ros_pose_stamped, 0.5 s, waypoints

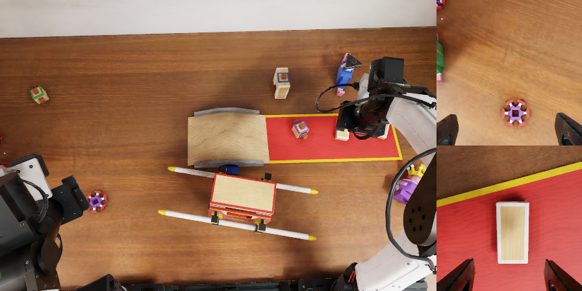R 397 -322 68, 25 -6 -97, -25 -97 -1, 52. L 214 342 195, 60 26 -75, 40 -92 0, 73. Camera 66 30 793, 36 -1 -93, -3 -100 0
right_pose: {position: {x: 0.3970, y: -0.3222, z: 0.0677}, orientation: {x: 0.984, y: -0.125, z: 0.127, w: 0.013}}
right_gripper: {position: 0.0524}
left_pose: {position: {x: 0.2140, y: 0.3421, z: 0.1947}, orientation: {x: -0.917, y: -0.191, z: -0.343, w: 0.073}}
left_gripper: {position: 0.0726}

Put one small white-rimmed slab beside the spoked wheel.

right_pose: {position: {x: 0.4025, y: -0.3250, z: 0.0474}, orientation: {x: 0.984, y: -0.123, z: 0.128, w: 0.013}}
right_gripper: {position: 0.0530}
left_pose: {position: {x: 0.2136, y: 0.3419, z: 0.1949}, orientation: {x: -0.917, y: -0.191, z: -0.343, w: 0.073}}
left_gripper: {position: 0.0741}
